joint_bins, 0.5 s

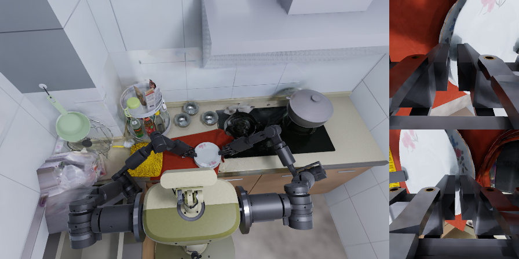R joints -63 53 70 -95 81 87 31, 417 -205 58, 6 66 -75, -7 -75 -66, 5. L joints -121 -100 144 -91 -34 84 -70, 417 -29 57, 4 -56 -83, 8 -82 56, 8. Camera -171 -4 1278, 54 -3 -84, -7 -100 -1

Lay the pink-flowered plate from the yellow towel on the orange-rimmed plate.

125 129 127 131 126 125 123 0 130 128 128 132 129 124 131 0
